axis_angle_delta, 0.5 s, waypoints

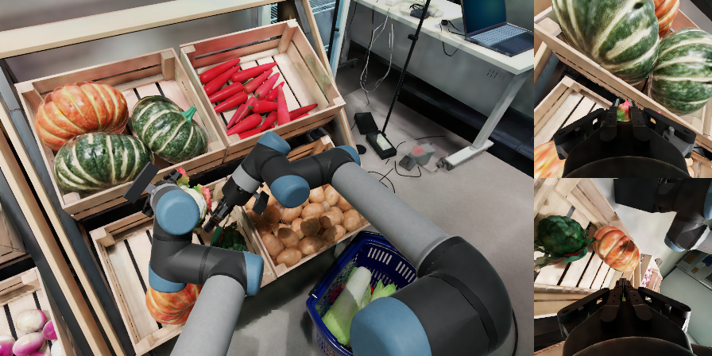R 424 336 737, -37 58 -72, -88 4 48, 1. L 471 471 823, 67 49 -56, 74 -50 45, 16. Camera -70 142 1459, 69 6 -73, 8 -100 0

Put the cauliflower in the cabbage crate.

right position: 0.2 2.3 -1.6; rotation: -0.12 -0.28 0.95 2.2; gripper: 0.0
left position: -0.4 2.0 -2.9; rotation: -0.59 0.19 0.78 2.2
